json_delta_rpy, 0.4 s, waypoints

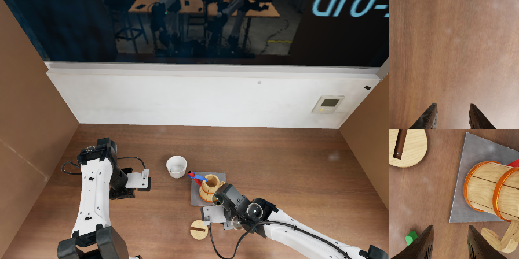R 217 -29 135, 37 25 -89, 90 15 42, 27. L 246 299 204, 3 -21 -98, -99 -11 -1, 26. Camera -45 70 889, 66 1 -75, 3 -100 1

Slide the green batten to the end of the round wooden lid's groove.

{"right": {"position": {"x": -38.3, "y": -62.5, "z": -51.6}, "rotation": {"roll": -16.1, "pitch": -11.1, "yaw": 10.8}}, "left": {"rotation": {"roll": -0.1, "pitch": -0.1, "yaw": -0.1}}}
